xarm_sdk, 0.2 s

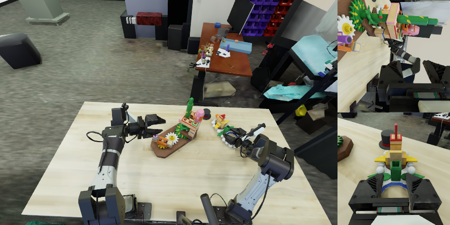R 476 -332 32, 81 53 -25, 55 -84 0, 55. L 329 118 284, 36 -90 -25, 8 -24 97, 57. Camera -58 76 865, 63 1 -78, 4 -100 2
right.set_servo_cartesian([476.3, -332.2, 31.8, 179.7, -75.3, 33.7])
right.set_gripper_position(507)
left.set_servo_cartesian([329.5, 117.9, 284.2, 104.6, -0.6, 21.6])
left.set_gripper_position(522)

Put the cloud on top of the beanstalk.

right.set_servo_cartesian([489.4, -332.2, 35.3, 179.1, -75.3, 33.5])
right.set_gripper_position(511)
left.set_servo_cartesian([329.5, 117.9, 284.1, 104.7, -0.5, 21.5])
left.set_gripper_position(527)
